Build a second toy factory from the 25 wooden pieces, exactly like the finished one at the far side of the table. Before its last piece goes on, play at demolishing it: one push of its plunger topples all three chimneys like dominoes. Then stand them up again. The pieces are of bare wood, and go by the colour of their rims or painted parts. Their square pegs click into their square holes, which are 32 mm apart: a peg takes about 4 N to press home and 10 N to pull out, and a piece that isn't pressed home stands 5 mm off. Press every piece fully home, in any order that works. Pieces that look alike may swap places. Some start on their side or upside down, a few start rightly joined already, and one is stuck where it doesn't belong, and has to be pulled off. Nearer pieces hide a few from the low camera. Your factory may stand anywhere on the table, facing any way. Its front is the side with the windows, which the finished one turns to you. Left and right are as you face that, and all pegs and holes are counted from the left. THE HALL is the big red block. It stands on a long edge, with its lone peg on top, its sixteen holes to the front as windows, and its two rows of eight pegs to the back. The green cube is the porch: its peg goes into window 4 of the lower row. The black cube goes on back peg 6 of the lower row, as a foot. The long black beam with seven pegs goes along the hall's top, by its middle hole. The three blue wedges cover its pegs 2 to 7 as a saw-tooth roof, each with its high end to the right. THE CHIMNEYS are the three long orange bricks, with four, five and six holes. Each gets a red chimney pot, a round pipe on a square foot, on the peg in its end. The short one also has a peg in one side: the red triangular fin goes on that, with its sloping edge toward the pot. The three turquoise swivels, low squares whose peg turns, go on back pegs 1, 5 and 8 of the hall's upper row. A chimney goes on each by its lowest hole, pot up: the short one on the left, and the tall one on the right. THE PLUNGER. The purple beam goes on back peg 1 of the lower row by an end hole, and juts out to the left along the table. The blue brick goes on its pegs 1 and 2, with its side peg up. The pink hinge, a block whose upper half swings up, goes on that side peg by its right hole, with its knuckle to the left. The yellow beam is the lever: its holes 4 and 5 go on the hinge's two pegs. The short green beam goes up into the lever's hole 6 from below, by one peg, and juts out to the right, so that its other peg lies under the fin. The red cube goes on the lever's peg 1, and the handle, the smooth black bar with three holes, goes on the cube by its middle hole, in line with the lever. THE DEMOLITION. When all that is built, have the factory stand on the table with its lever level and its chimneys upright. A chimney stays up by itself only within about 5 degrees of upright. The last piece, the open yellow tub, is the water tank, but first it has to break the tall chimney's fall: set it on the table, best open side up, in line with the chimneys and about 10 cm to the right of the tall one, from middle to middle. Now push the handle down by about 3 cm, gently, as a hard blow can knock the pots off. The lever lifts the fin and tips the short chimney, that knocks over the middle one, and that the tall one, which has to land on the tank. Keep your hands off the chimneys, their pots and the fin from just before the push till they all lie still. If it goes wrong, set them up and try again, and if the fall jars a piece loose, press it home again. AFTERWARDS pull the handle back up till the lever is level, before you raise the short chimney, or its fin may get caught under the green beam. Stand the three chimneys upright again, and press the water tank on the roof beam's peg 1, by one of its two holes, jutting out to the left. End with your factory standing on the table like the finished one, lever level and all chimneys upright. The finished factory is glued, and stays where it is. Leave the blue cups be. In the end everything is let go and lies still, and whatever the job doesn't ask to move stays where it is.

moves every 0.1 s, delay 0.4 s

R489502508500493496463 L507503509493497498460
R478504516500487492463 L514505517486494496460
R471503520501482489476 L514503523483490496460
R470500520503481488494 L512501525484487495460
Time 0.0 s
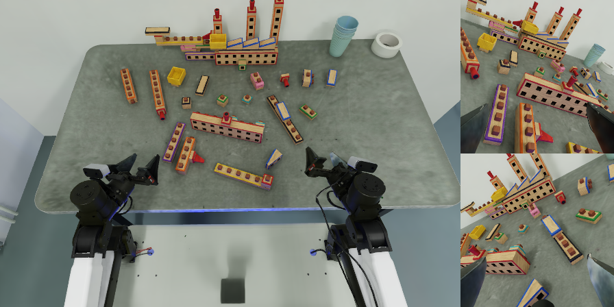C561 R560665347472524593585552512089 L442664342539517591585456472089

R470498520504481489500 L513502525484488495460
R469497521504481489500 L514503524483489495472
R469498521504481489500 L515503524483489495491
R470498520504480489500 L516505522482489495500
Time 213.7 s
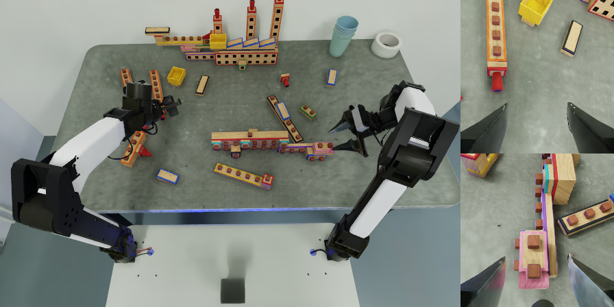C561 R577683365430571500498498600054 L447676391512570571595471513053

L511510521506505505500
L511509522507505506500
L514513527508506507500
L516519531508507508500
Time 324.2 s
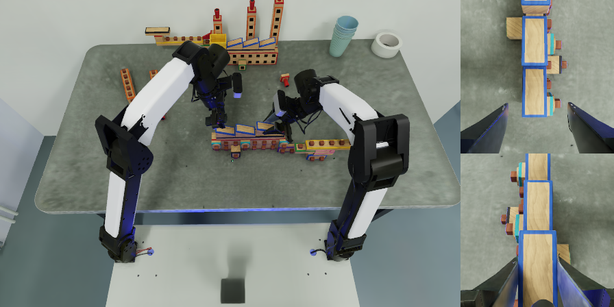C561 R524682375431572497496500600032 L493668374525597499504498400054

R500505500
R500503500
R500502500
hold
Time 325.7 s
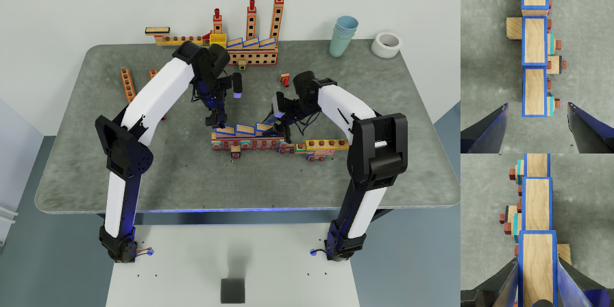C561 R524684375430572498497500600032 L493668374525597499504498400054

R506514496497500496490
R506516496497500495490
R506515496497501494490
R507517496497501494490
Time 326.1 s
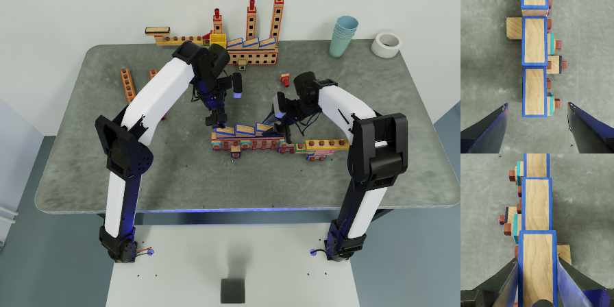C561 R524684375429571498497500600032 L493668374525597499504498400054

R507519496498500493490
R508521495497500492490
R500500500500500500490
hold
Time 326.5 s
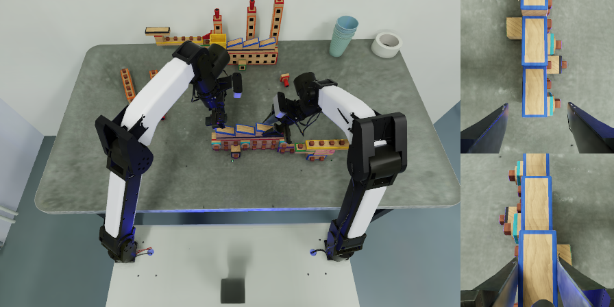C561 R524684375429570497497501600032 L493668374525597499504498400054

R500502499
R501503500
R502503499499500499524 L491504510502493498500
R501503499499500499524 L481507520504485497500
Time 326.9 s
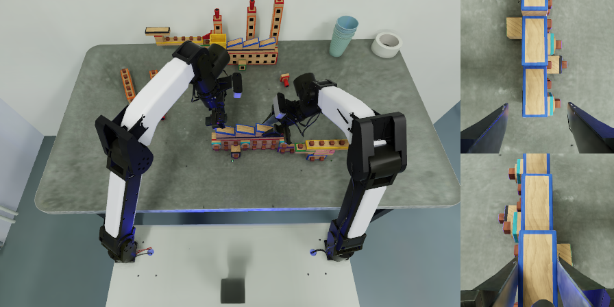C561 R524685375429571497497501600032 L493668374525597499504498400054

R507489499500500499520 L477507529506481496500
R511471500 L478505529507481495500
R510471501 L486504520506487497500
R508470500 L488503519506488497500
R507466498 L486503521505487497500
R508464499 L486503520505487497500
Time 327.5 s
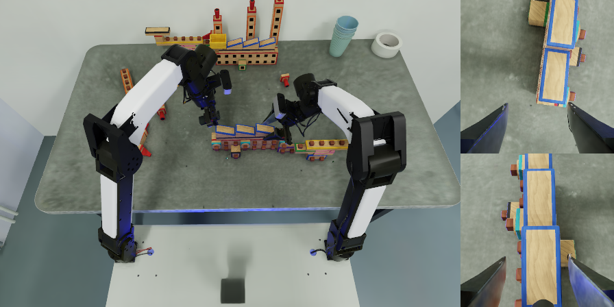C561 R525684374431572496497503600054 L486671379527596506521500402054

R505477498 L480504524506484497500
R501490498 L478505527507482497500
R500496499 L475506531507479496500
R499496501 L474506532508479496500
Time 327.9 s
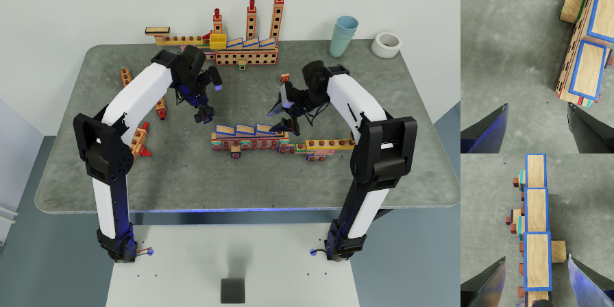C561 R528672375431572497498502600054 L480674385529595515535504406054

R499496501 L475506531508479496500
R499496501 L475505531508479496500
R499496500 L475505531508479495500
R500497500 L474505532508479495500
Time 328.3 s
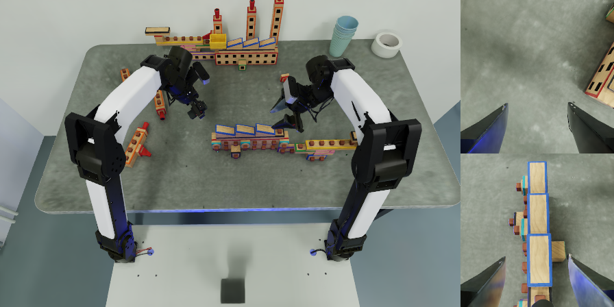C561 R529669374431572496498503600054 L471677394527592527555508417054

R500498500 L474505532508479496500
L474506531508479496500
L473509530507479496500
L473508531507479496500
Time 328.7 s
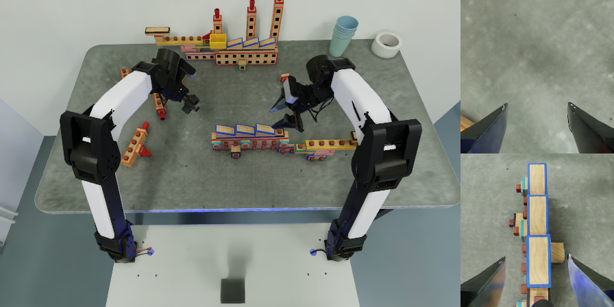C561 R529669374430572496497502600054 L462681403523589540575510434054

L472508531507478496500
L473508530507478496500
L472507530507478496500
L472506531508479496500
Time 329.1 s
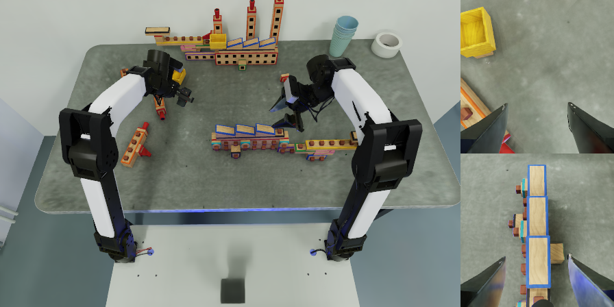C561 R529668375430571496497502600054 L452684413516584552589511456054

L472506531508479496500
L472506531508478496500
L472507529507479497500
L475506526507481497500
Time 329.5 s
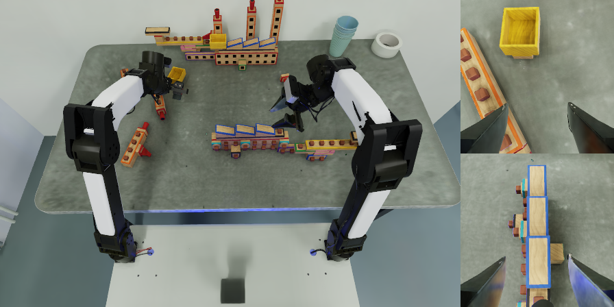C561 R529668375430571497497502600054 L443688423506580560598508480054

L480505521505485498500
L484504518505489498500
L487505515504491499500
L488505514503492500500
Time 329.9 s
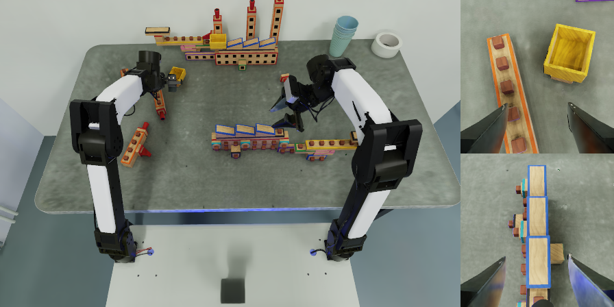C561 R529668375430571497497502600054 L433691432494575565600504505054

L490504512503493500500
L491503510502495500500
L491503509502495500500
L492503508502495501500
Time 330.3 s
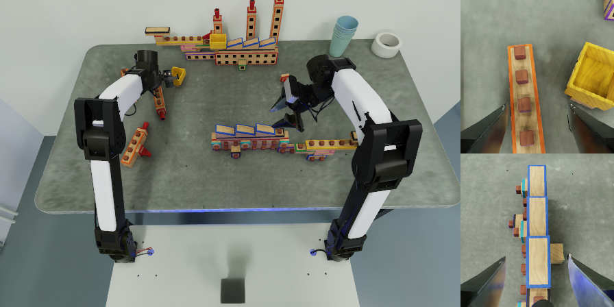C561 R529668375430571497497502600054 L428694438487573567598501518054

L492504507502495501500
L493504508502495501500
L494502506502496500500
L495500504
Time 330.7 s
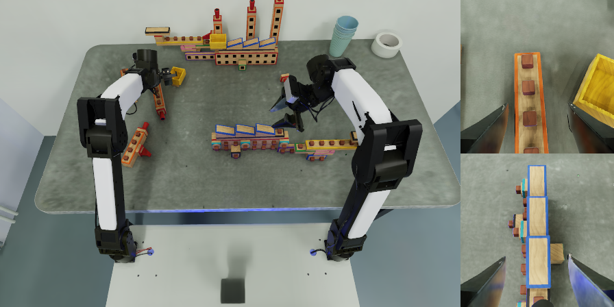C561 R529668375430571497497502600054 L426695441485572568597499522054

L496499503
L497499503
L497500503
L497500503
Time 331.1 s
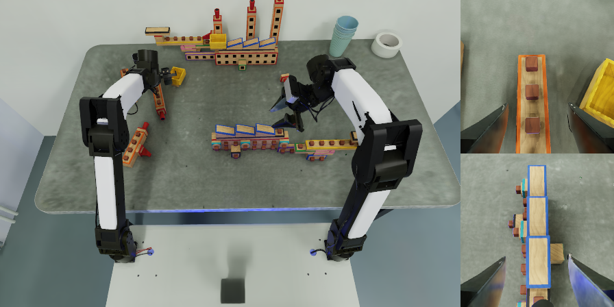C561 R529668375430571497497502600054 L425696442483572568597499526054

L497500502
L498500501
hold
hold
hold
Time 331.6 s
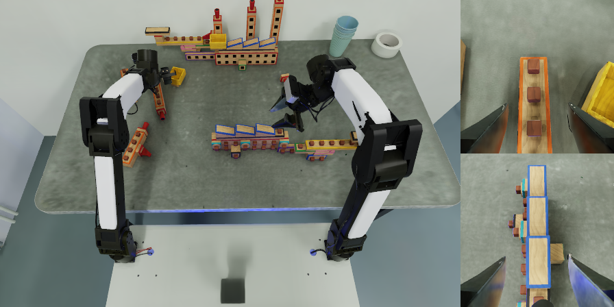C561 R529668375430571497497502600054 L424696443482571568596499526054

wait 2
L498507507
L496512513
L495515513
L497510506
L499507505
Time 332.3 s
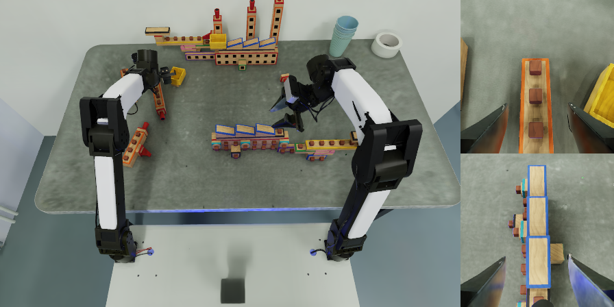C561 R529668375430571497497502600054 L424696443482571568596499527054

L500506506
L500509506
L500509504
L500508504
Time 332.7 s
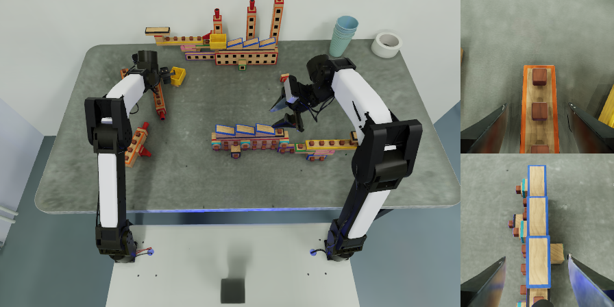C561 R529668375430571497497502600054 L422700447481570568596499528054

L500506504
L499507504
L500506503
L501504501
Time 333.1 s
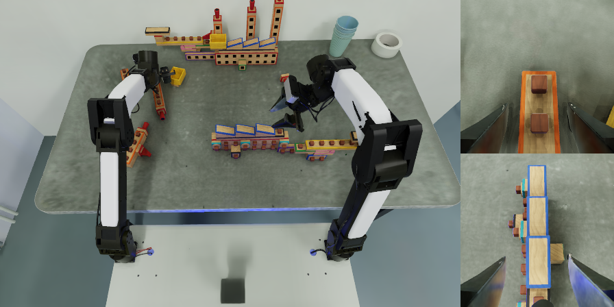C561 R529668375430571497497502600054 L421703450481570569596499528054

L502502499
L502501499499502501460
L502502499499502501460
L502501499500501500460
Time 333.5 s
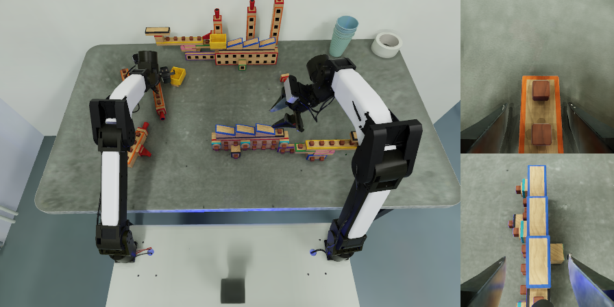C561 R529668375430571497497502600054 L420704452480570569596499529054

L501501499500501500470
L501501499500501500470
L501501499499500500470
hold
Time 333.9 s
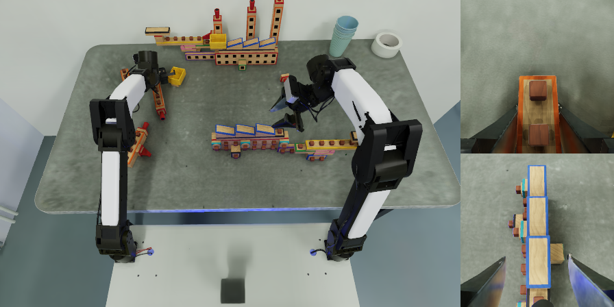C561 R529668375430571497497502600054 L421704452481570568596499528032

hold
hold
hold
R495501500500500494460 L500487495499502502490
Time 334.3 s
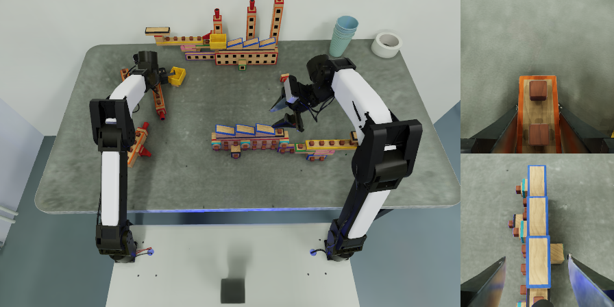C561 R529668375430571497497502600054 L421704452481570569596499527032

R490502500500500488460 L500472491499504504490
R490503501500501487460 L500469491499504504490
R490506501499502485479 L500465487500508507490
R490508501499502482495 L500468478499513510490
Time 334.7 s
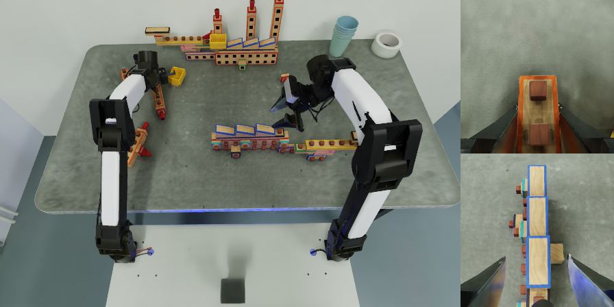C561 R529668375430572497497502600047 L421704451481571568596500527032

R493506500499501487500 L501476484500510508490
R493506501499502486500 L502476485501511509490
R491506502499502483500 L502479480500513512490
R487508501500502480500 L504477475499516514490
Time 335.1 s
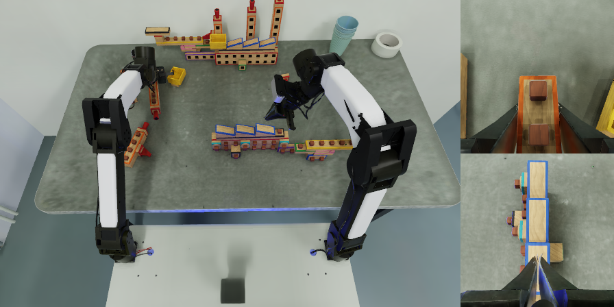C561 R524668374442582497496500600000 L421697445482573566598507519032

R487509499500502480500 L505474477500517514490
R490518501500503479500 L505476477500517514490
R489525502500502480500 L506478477499518514490
R495520501500502486500 L507479477500518514490
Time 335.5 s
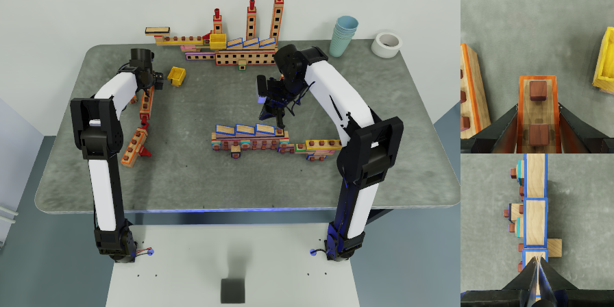C561 R520669375458591498495501600000 L421693435483575564598520502032

R500509502500502493500 L508480477500517514490
R503501503501502498500 L508481477500517514490
R502502502 L508481478500517514490
R502503502 L508482478500517514490
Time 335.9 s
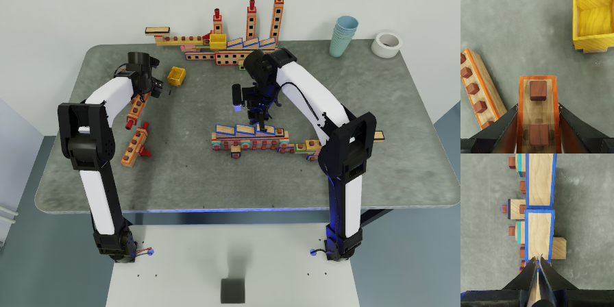C561 R514675374479598498495501600000 L424687425485576564591536479032

R502502502 L508484478500517514490
R502502502 L508485477500517515490
R501501501 L509486478500517515490
L509486478500517515490
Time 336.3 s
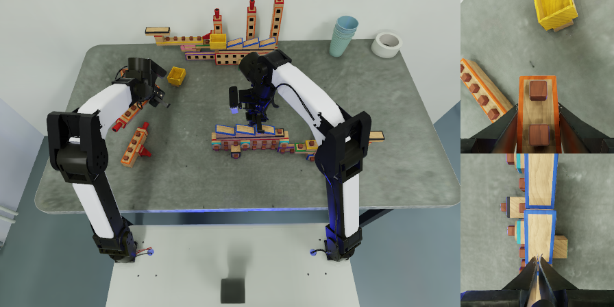C561 R514676374482598498496501600000 L428684415487576563577548458032

L509487478500517514490
L510488478500516514490
L510489479500516515490
L511490480501516515490
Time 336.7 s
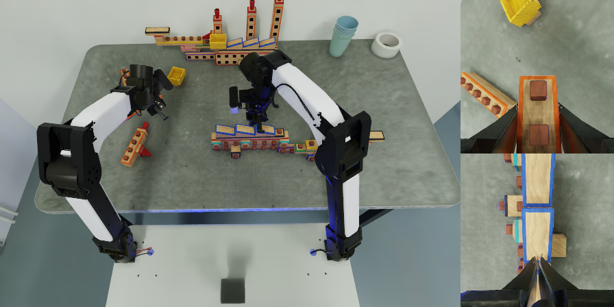C561 R515676374483599499497501600000 L432681405489577563556557440032

L512490480501517514490
L512490480501517514490
L513491480501517514490
L513493481501516514490
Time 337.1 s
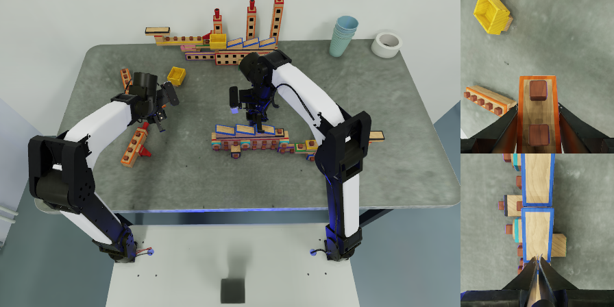C561 R515676374483599499497501600000 L436680396489577562531562428032

L513493481501516514490
L514494481501516514490
L514494482502516514490
L515496482502516514490
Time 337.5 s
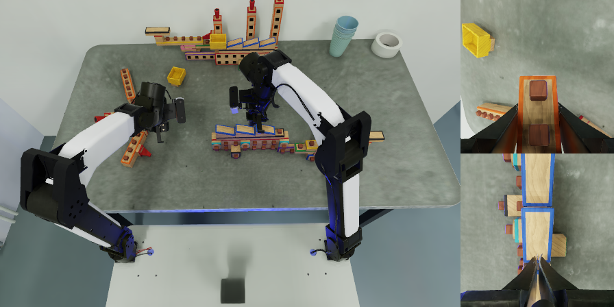C561 R515676374483599499497501600000 L442679388491577563503563422032

L516496483502516514490
L516496483502516514490
L516497483502516514490
L517498484502516514490
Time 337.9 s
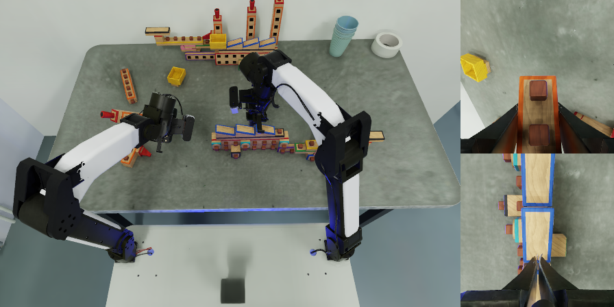C561 R515676374483599499497501600000 L448680380491577563475559424032

L517499484502516514490
L518499484503516514490
L518499485503516513490
L519500486503516513490
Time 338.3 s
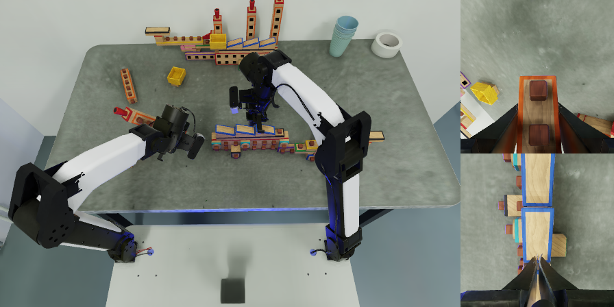C561 R515676374483599499497501600000 L456681372492577564448551432032

L520501486503516513490
L520502486503515514490
L521503487503515514490
L521504487503515514490
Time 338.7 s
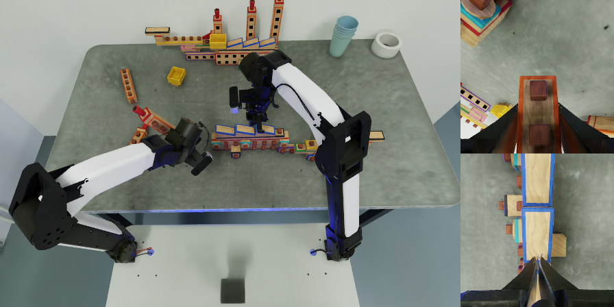C561 R515676374483599499497501600000 L462683366493576564428541444032

L522505487503516513490
L523505489504516513490
L523506490504515512490
L515502495504509508490
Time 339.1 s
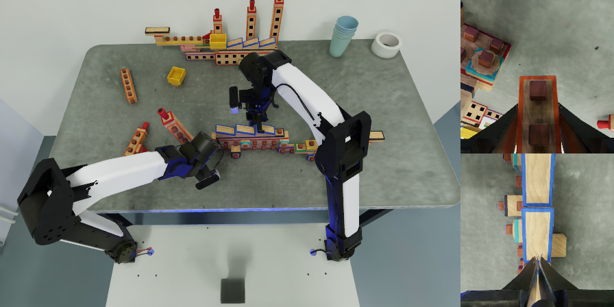C561 R515676374483599499497501600000 L472687359494575566410525464032

L514500500504507506490
L515499503504507506490
L515501503504508506490
L513500502503507505490
